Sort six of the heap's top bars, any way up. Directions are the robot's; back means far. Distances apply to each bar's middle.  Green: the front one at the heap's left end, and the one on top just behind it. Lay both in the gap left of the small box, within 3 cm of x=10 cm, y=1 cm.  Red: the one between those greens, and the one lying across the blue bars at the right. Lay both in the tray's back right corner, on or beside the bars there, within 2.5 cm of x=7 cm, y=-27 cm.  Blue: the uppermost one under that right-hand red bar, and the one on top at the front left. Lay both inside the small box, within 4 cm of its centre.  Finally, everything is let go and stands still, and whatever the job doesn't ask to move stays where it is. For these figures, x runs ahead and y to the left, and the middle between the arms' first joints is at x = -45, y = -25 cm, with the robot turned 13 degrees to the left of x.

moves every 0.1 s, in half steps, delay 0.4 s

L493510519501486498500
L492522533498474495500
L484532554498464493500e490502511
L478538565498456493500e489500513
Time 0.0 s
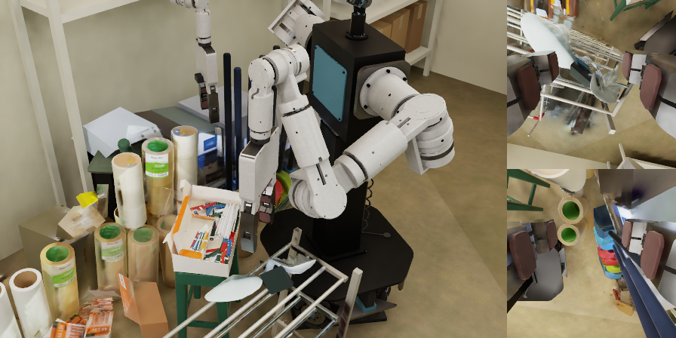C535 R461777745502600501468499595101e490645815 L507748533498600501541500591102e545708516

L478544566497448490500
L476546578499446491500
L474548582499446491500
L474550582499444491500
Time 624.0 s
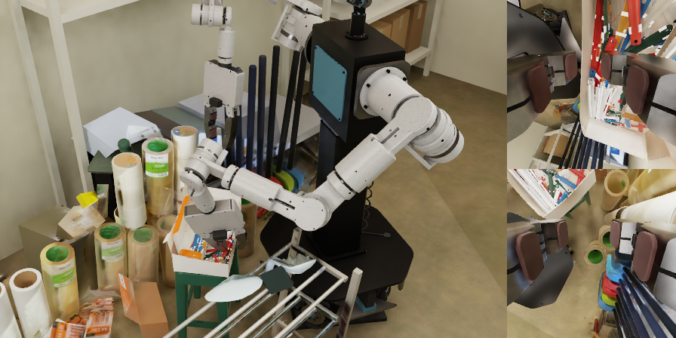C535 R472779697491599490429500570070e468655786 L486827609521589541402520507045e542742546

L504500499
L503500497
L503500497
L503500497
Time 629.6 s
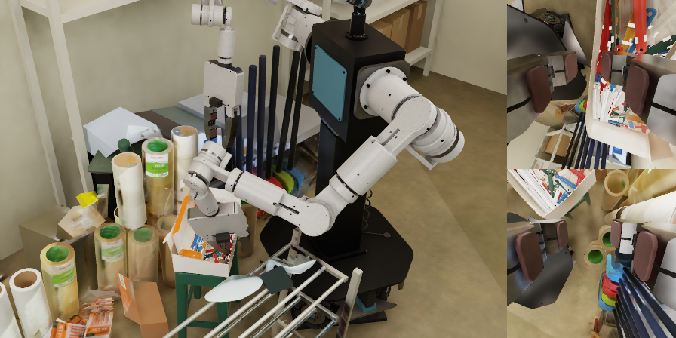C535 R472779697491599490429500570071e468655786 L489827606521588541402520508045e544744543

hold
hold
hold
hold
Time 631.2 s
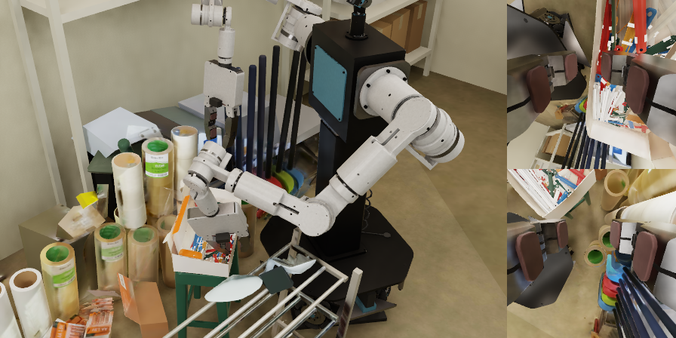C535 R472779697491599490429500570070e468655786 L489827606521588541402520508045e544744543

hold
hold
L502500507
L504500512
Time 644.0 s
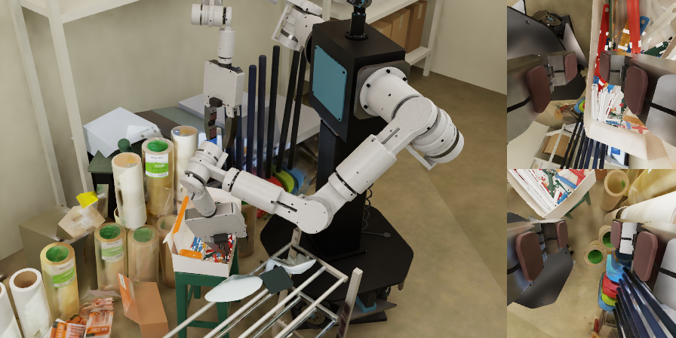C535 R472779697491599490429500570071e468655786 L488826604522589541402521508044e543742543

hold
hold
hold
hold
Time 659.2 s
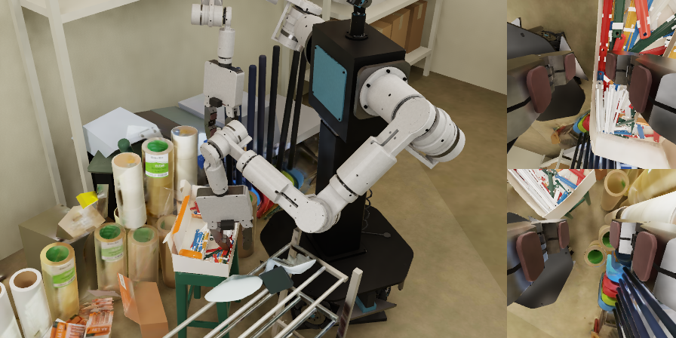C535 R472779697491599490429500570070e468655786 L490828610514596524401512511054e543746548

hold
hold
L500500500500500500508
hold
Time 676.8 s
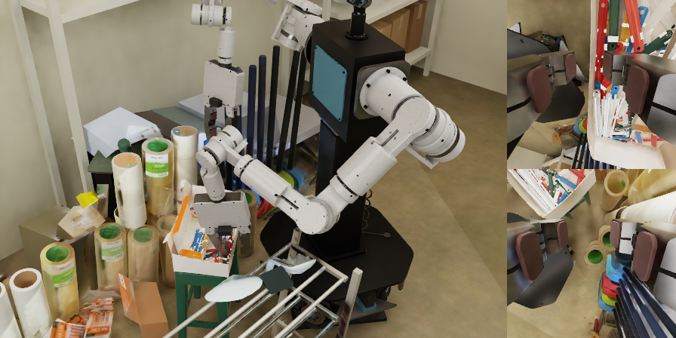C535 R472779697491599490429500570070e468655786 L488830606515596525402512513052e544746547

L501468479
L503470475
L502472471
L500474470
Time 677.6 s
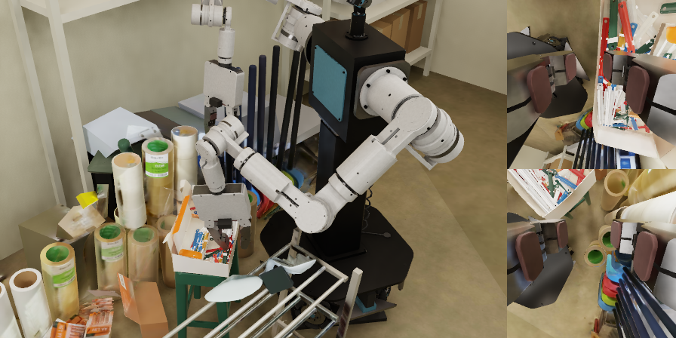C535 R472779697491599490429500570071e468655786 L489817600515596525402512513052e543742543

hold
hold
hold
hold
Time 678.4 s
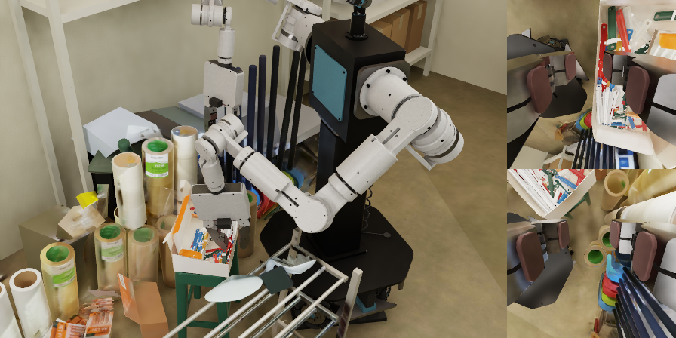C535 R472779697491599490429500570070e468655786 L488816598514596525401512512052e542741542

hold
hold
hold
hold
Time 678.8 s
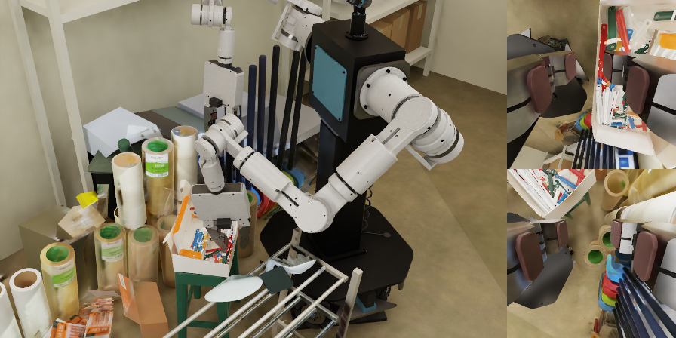C535 R472779697491599490429500570071e468655786 L488816598514596525401512512052e542741542

hold
hold
hold
hold
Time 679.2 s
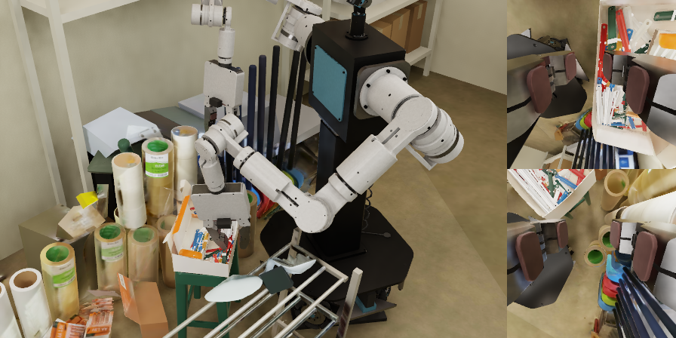C535 R472779697491599490429500570070e468655786 L488816598514596525401512512052e542741542

hold
hold
hold
hold
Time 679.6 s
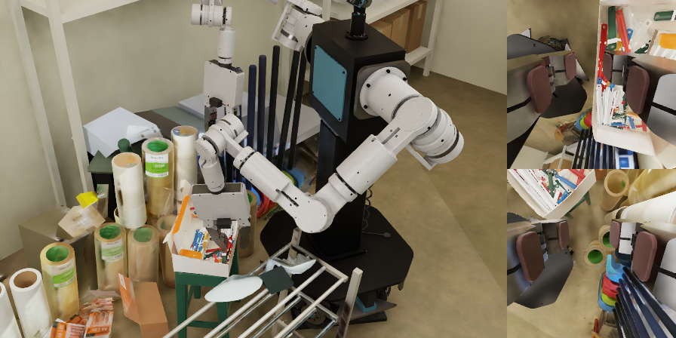C535 R472779697491599490429500570070e468655786 L488816598514596525401512512052e542741542

hold
hold
hold
hold
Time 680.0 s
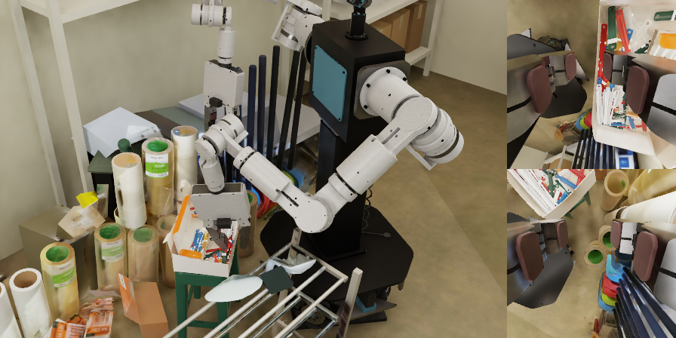C535 R472779697491599490429500570071e468655786 L488816598514596525401512512052e542741542

hold
hold
hold
hold
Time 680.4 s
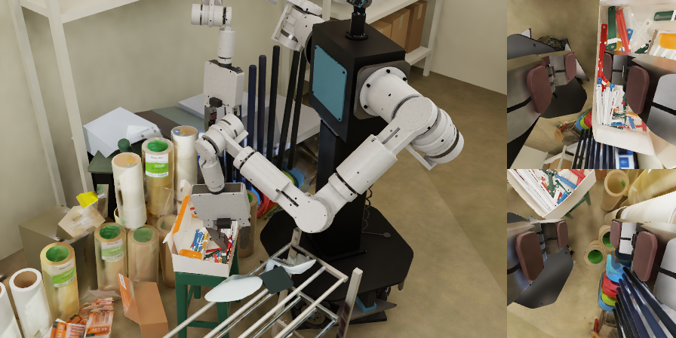C535 R472779697491599490429500570070e468655786 L488816598514596525401512512052e542741542

hold
hold
hold
hold
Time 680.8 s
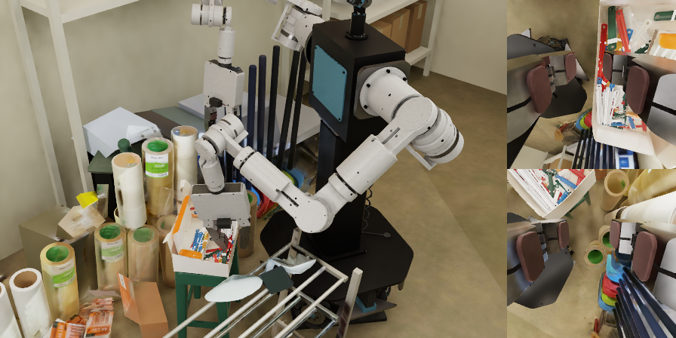C535 R472779697491599490429500570070e468655786 L488816598514596525401512512052e542741542

hold
hold
hold
hold
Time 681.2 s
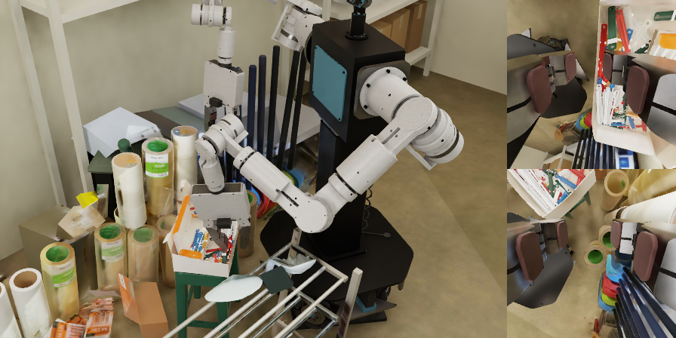C535 R472779697491599490429500570071e468655786 L488816598514596525401512512052e542741542

hold
hold
hold
L503492486
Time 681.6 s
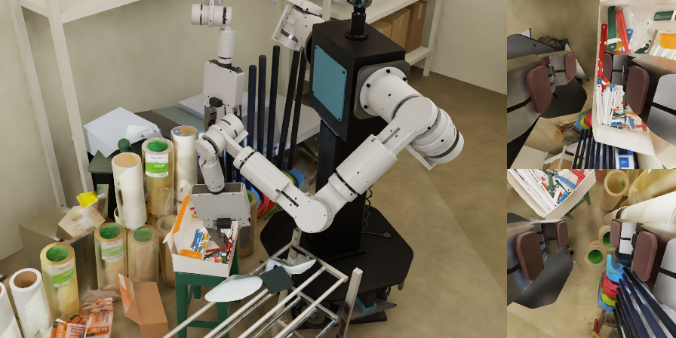C535 R472779697491599490429500570070e468655786 L488816598514596525401512512052e542741542

L503484474
L504486467
L502488467
L502492467
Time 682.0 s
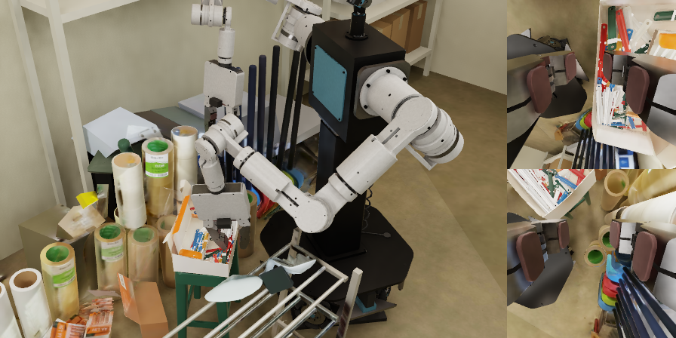C535 R472779697491599490429500570070e468655786 L488815598514596525401512513052e542741542

L502494465
L500498464
L498500465
L499500480
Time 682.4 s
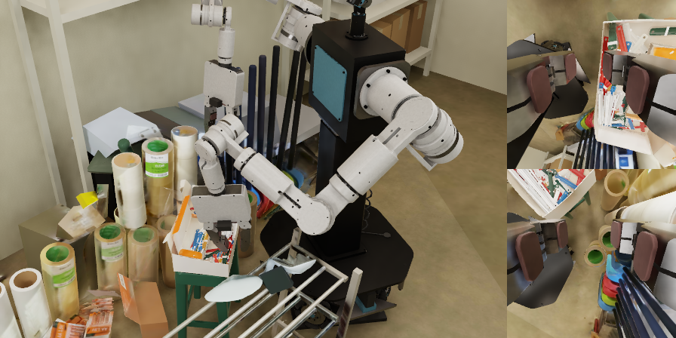C535 R472779697491599490429500570071e468655786 L489812591514596524401512512052e543739538

L500500494
L502494501
L501488503
L499484502
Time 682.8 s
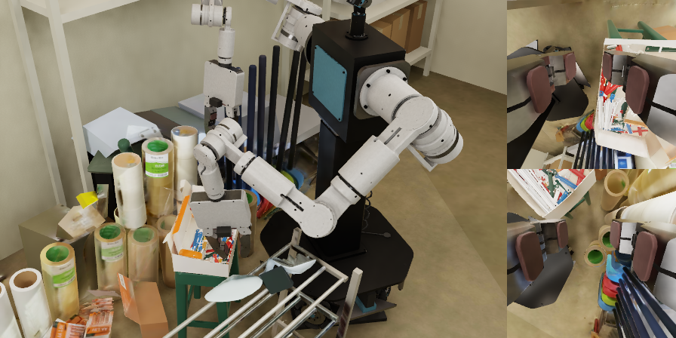C535 R472779697491599490429500570070e468655786 L489812584515596524401512512052e545738535

L497482503
L482496498498498516500
L467512492496494533500
L474518488496492533500
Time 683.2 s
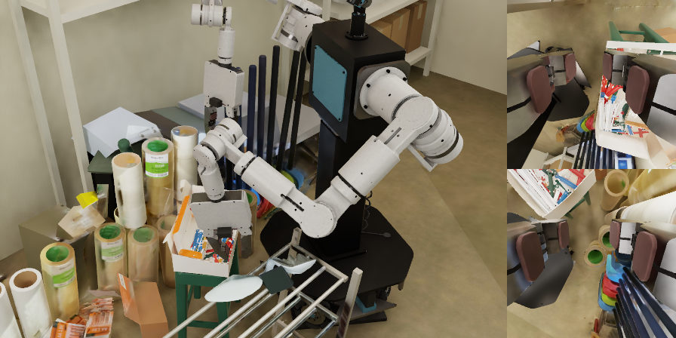C535 R472779697491599490429500570070e468655786 L490812583515596523401513511052e545739534

L482516491499494527500
L491510495499498515500
L501506498
hold
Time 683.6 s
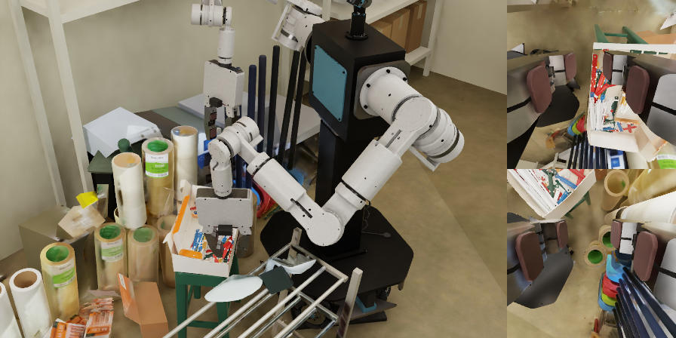C535 R472779697491599490429500570071e468655786 L485811582500598522400498508052e550743531

hold
hold
hold
hold
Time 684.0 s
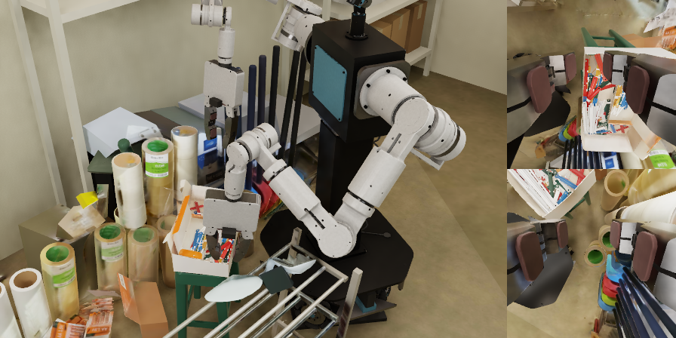C535 R472779697491599490429500570070e468655786 L483812581490597521401489506052e556748527

hold
hold
hold
hold
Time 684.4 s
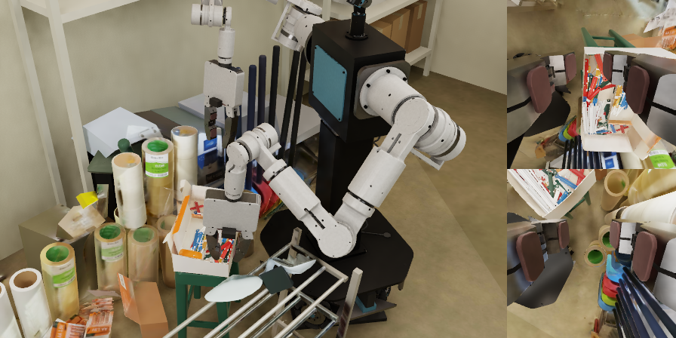C535 R472779697491599490429500570070e468655786 L483812581490597521401489506052e556748527

hold
hold
hold
hold
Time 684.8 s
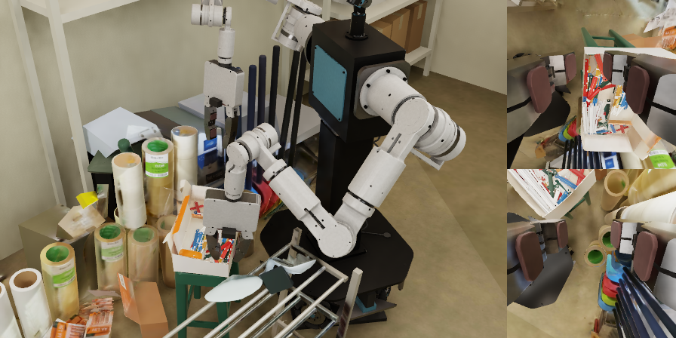C535 R472779697491599490429500570071e468655786 L483812581490597521401489506052e556748527

hold
hold
hold
hold
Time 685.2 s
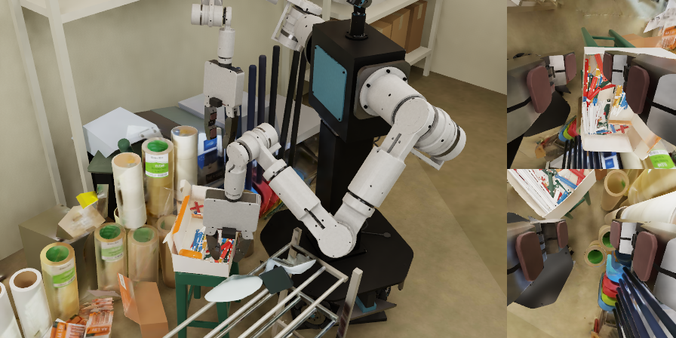C535 R472779697491599490429500570070e468655786 L483812581490597521401489506052e556748527

hold
hold
hold
hold
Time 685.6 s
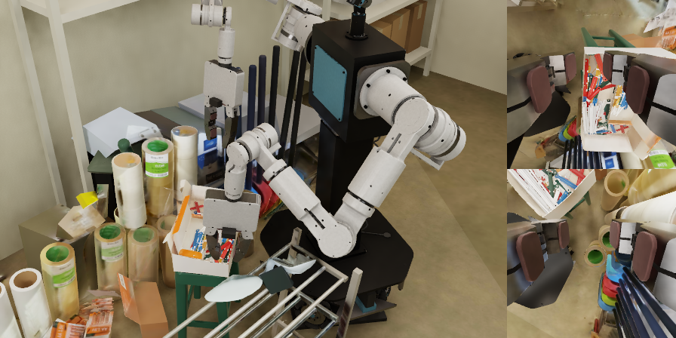C535 R472779697491599490429500570070e468655786 L483812581490597521401489506052e556748527

hold
hold
hold
hold
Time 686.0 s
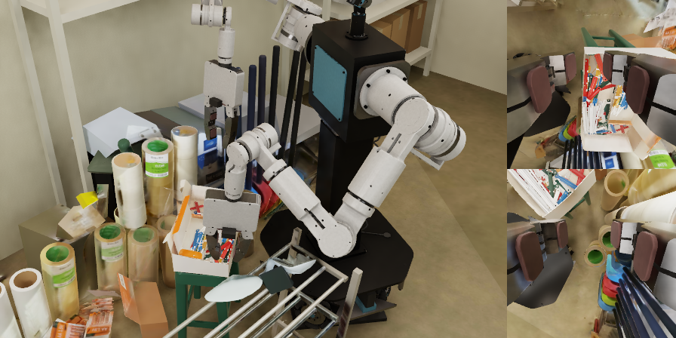C535 R472779697491599490429500570071e468655786 L483812581490597521401489506052e556748527

hold
hold
hold
hold
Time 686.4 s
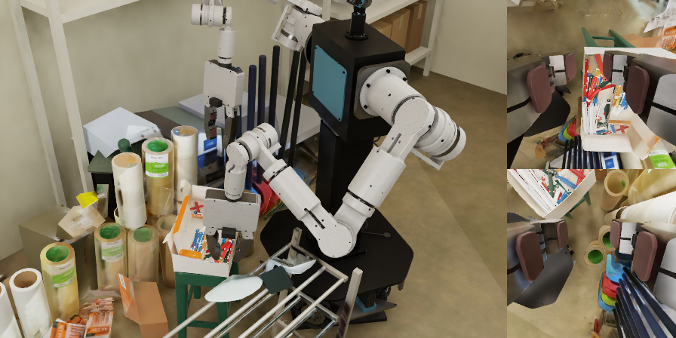C535 R472779697491599490429500570070e468655786 L483812581490597521401489506052e556748527

hold
hold
hold
hold
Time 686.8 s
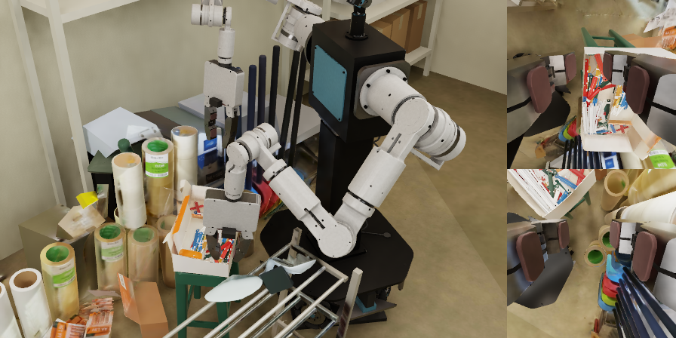C535 R472779697491599490429500570070e468655786 L483812581490597521401489506052e556748527

hold
hold
hold
hold
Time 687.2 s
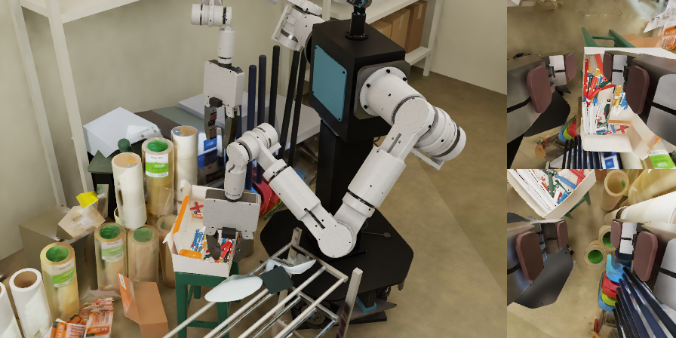C535 R472779697491599490429500570071e468655786 L483812581490597521401489506052e556748527

hold
hold
hold
hold
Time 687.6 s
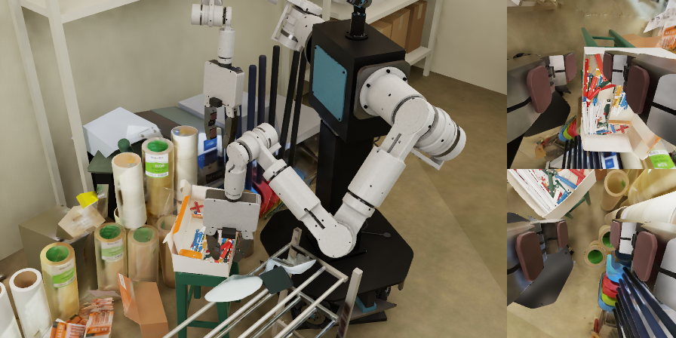C535 R472779697491599490429500570070e468655786 L483812581490597521401489506052e556748527

hold
hold
hold
hold
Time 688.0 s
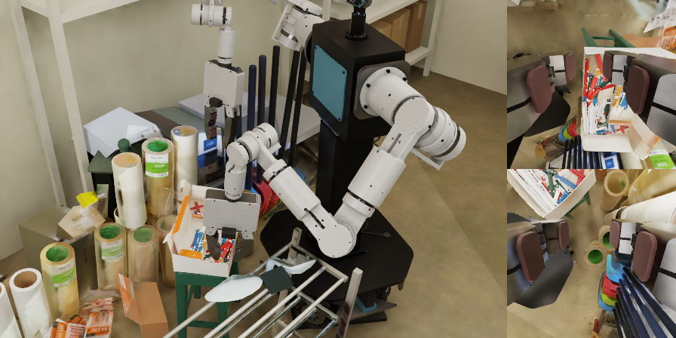C535 R472779697491599490429500570070e468655786 L483812581490597521401489506052e556748527

L500502500500500500485
L500504500500500500485
L499504502
L499504502500500500510
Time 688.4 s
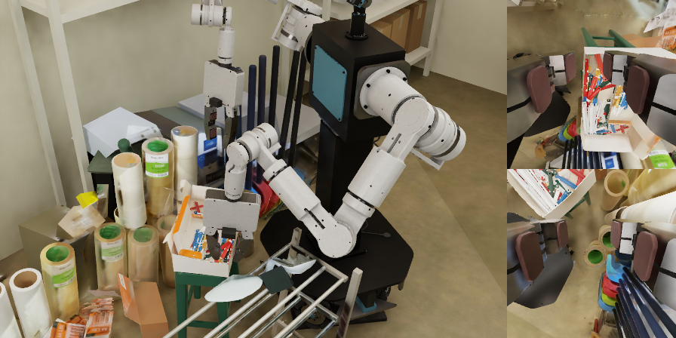C535 R472779697491599490429500570071e468655786 L483812581490597521401489506052e556748528

L499504502
L499504502
L500504500500500500510
L500506500
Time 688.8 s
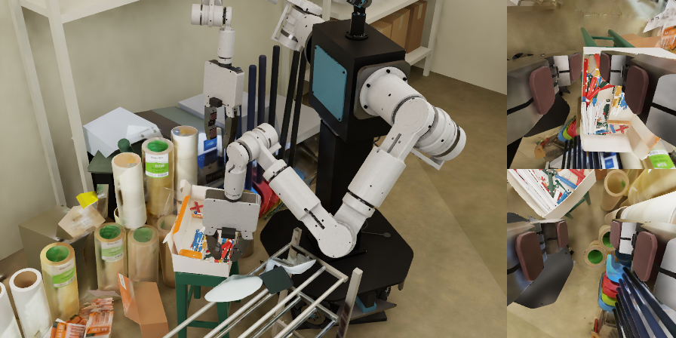C535 R472779697491599490429500570070e468655786 L483812582490597521401488506036e556749528

L499506502
L499504502500500500510
L499504502
L498504499
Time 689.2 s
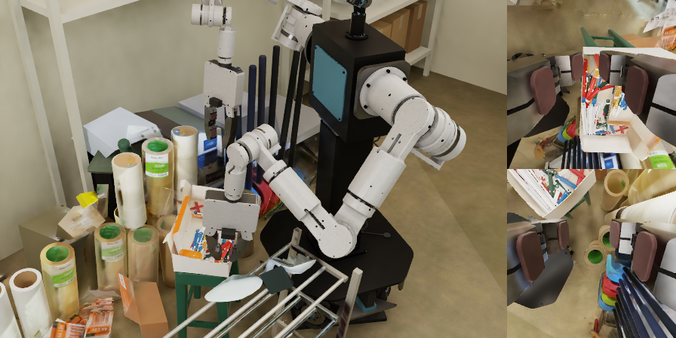C535 R472779697491599490429500570070e468655786 L483813582490597521401488506029e557749528

L498504499501500498510
L500504500
L499504502
L499504502499500502510
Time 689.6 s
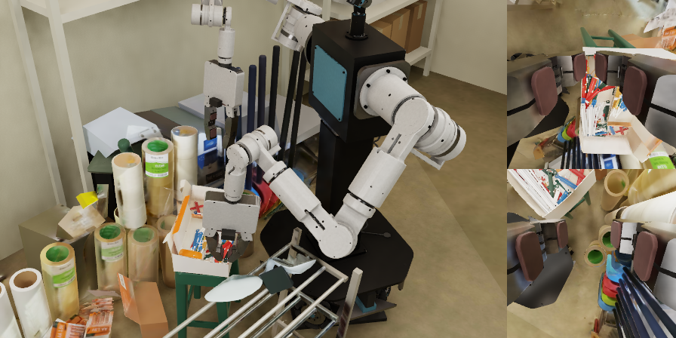C535 R472779697491599490429500570071e468655786 L482814582490597521401488506031e557749528

L500504500
L500506500
L500504500500500500509
L500504500
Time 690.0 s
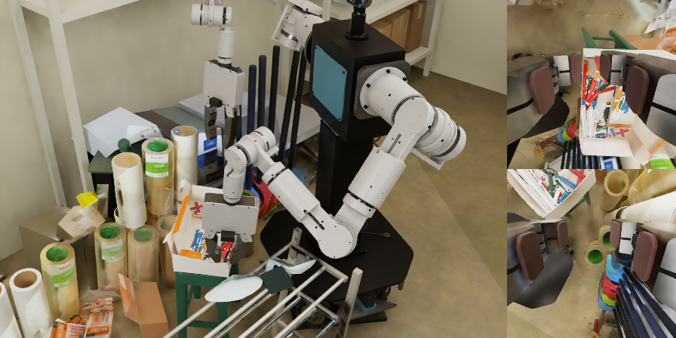C535 R472779697491599490429500570070e468655786 L482816582491597521401489506037e557749528

L500506500
L500506500500502500509
L500504500
L500504500
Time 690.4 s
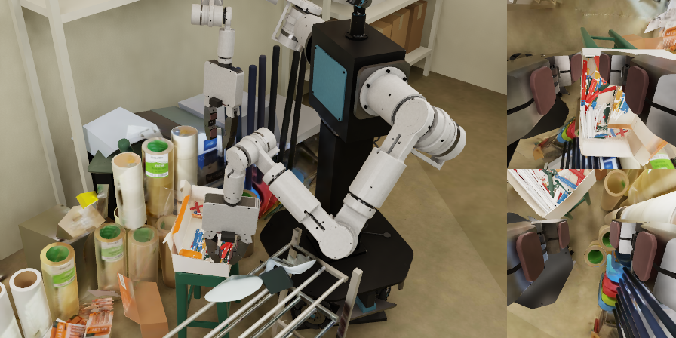C535 R472779697491599490429500570070e468655786 L482816582490597521401489506030e557750528

L500506500500500500509
L500506500
hold
L500502500500500500508
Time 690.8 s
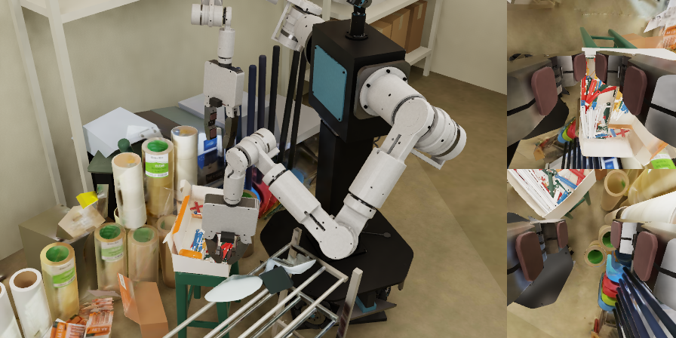C535 R472779697491599490429500570071e468655786 L482817582490597522401488506031e558750528

L500504500
L500506500
L500504500500500500507
L500504500
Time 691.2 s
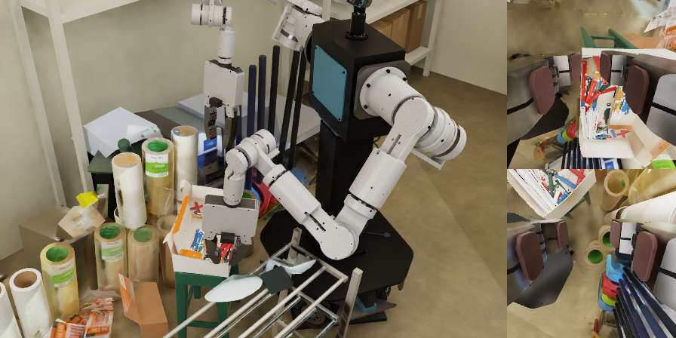C535 R472779697491599490429500570070e468655786 L482818582490597522401488506037e558751528

L500506500
L500500500
L500500500
L500500500
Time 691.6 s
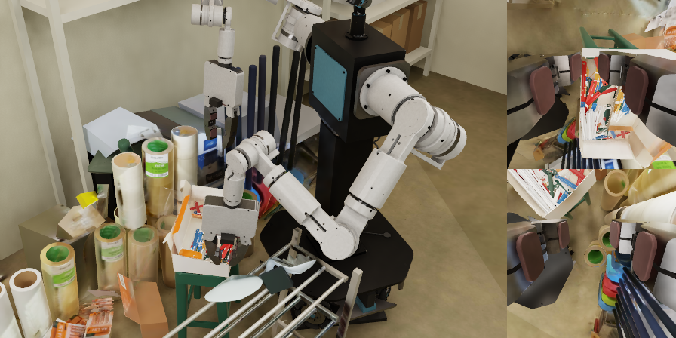C535 R472779697491599490429500570070e468655786 L482818583490597522401488506034e558751528

L502498501
L502496501
hold
hold
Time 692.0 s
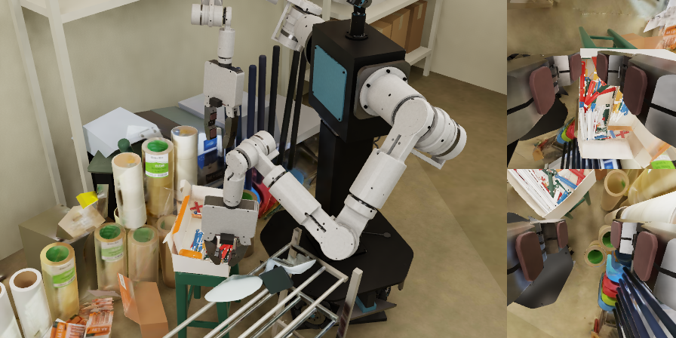C535 R472779697491599490429500570071e468655786 L481819583489597522401488506033e558751528

L500502500
hold
L500504500
L500504500
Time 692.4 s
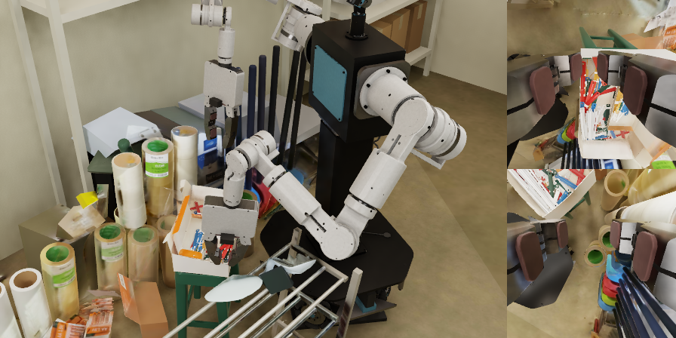C535 R472779697491599490429500570070e468655786 L481818582489597522401488506033e558751528

L500500500
hold
L500498500
L501498498
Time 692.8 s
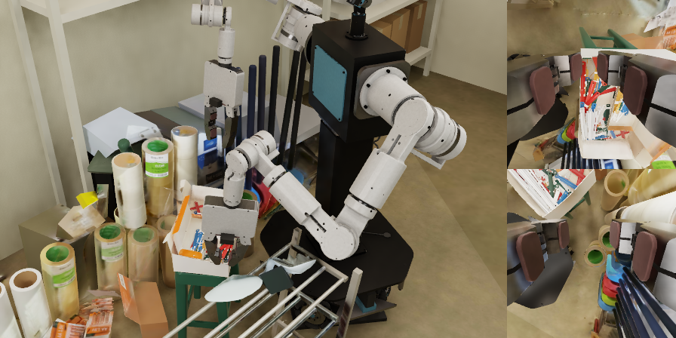C535 R472779697491599490429500570070e468655786 L481818582489597522401488506033e558751528

hold
hold
hold
hold
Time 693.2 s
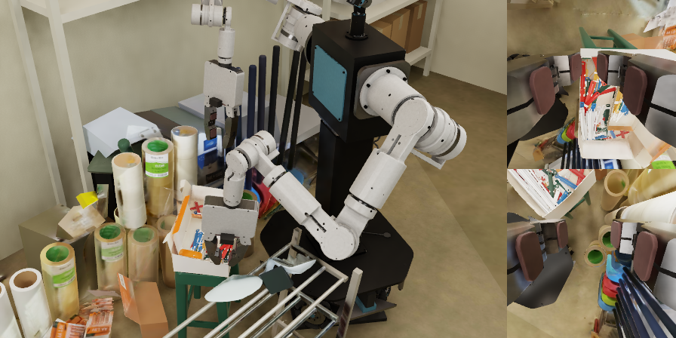C535 R472779697491599490429500570071e468655786 L481818582489597522401488506034e558751528

hold
hold
hold
hold
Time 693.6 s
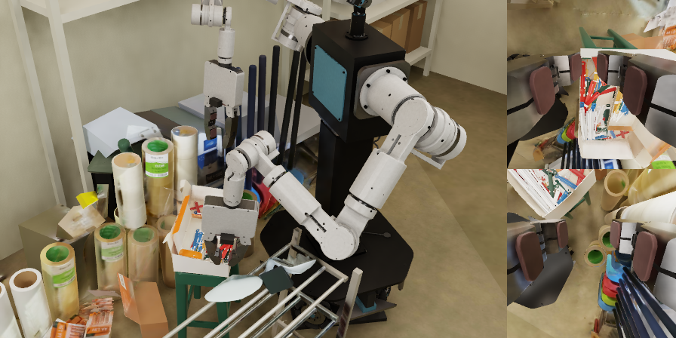C535 R472779697491599490429500570070e468655786 L481818582489597522401488506034e558751528

hold
hold
hold
hold
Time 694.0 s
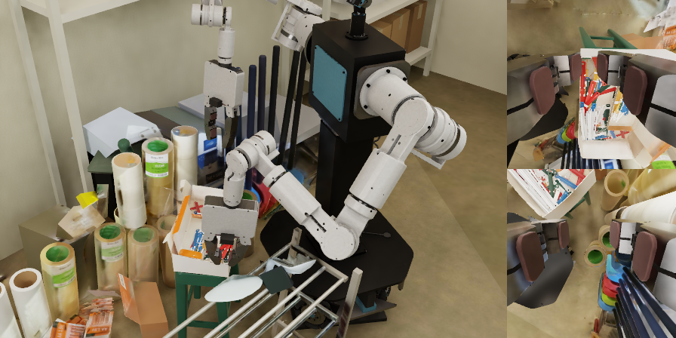C535 R472779697491599490429500570070e468655786 L481818582489597522401488506034e558751528

hold
hold
hold
hold
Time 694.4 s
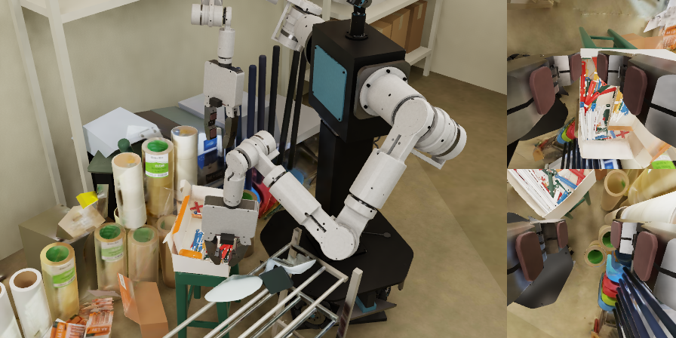C535 R472779697491599490429500570071e468655786 L481818582489597522401488506034e558751528

hold
hold
hold
hold
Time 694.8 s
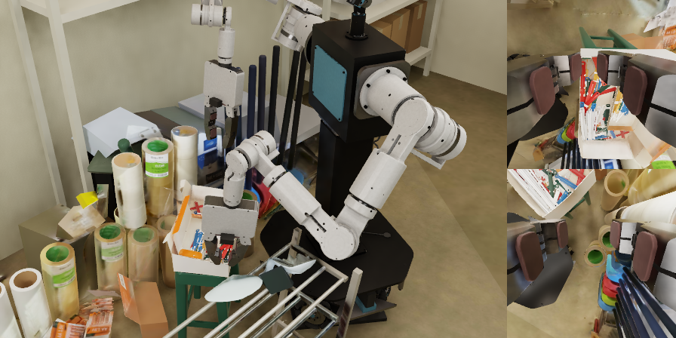C535 R472779697491599490429500570070e468655786 L481818582489597522401488506034e558751528

hold
hold
hold
hold
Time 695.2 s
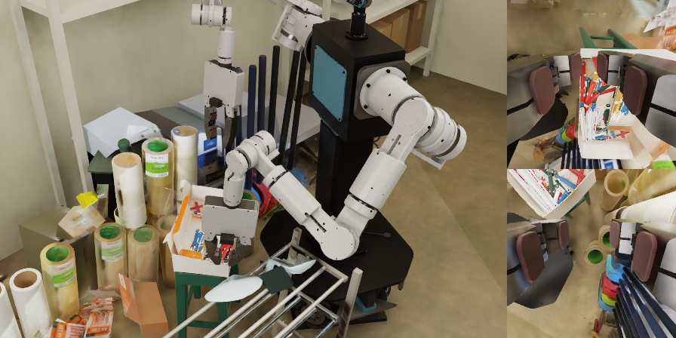C535 R472779697491599490429500570070e468655786 L481818582489597522401488506034e558751528

hold
hold
hold
hold
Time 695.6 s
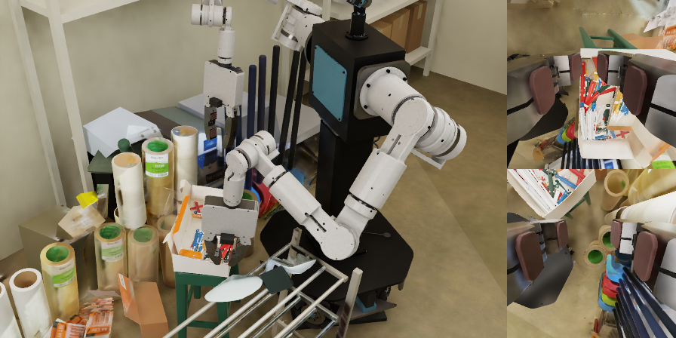C535 R472779697491599490429500570071e468655786 L481818582489597522401488506034e558751528

hold
hold
hold
hold
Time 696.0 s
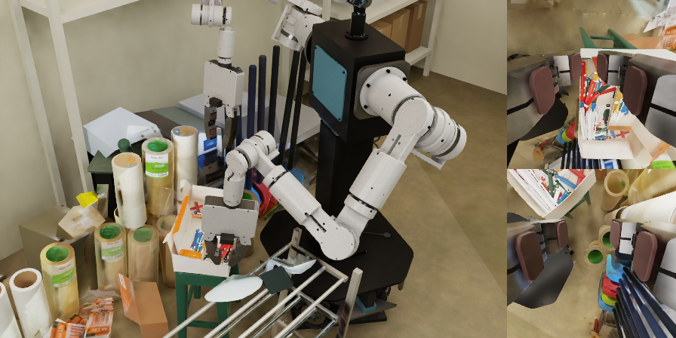C535 R472779697491599490429500570070e468655786 L481818582489597522401488506034e558751528

hold
hold
hold
L500498500
